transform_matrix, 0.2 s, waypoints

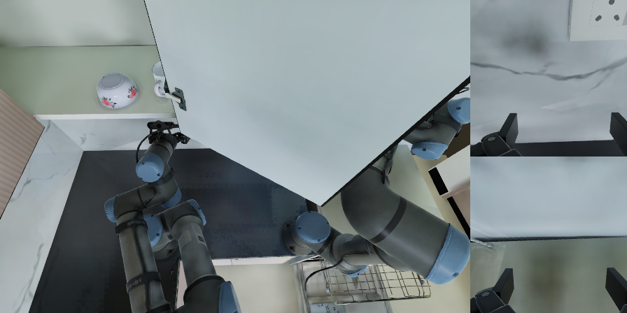R 376 -683 298, 47 0 -88, 0 -100 0, 87. L 374 221 317, 86 -2 -52, -3 -100 0, 88. Camera -196 -12 1069, 50 -1 -86, -3 -100 0
right matrix: 0.885 -0.002 0.466 0.376 -0.004 -1.000 0.003 -0.683 0.466 -0.005 -0.885 0.298; gripper: 0.087
left matrix: 0.517 -0.029 0.855 0.374 -0.017 -1.000 -0.024 0.221 0.856 -0.003 -0.518 0.317; gripper: 0.088

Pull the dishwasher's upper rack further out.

right matrix: 0.805 -0.142 0.576 0.346 -0.293 -0.939 0.179 -0.692 0.516 -0.313 -0.798 0.278
